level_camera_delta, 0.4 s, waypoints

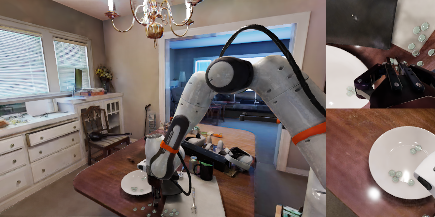R -35 605 662, 1 100 -1, 20 -1 -98, 17. Camera 621, 0 20 98, 100 0 0

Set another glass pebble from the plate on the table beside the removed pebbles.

R504501501501500501513
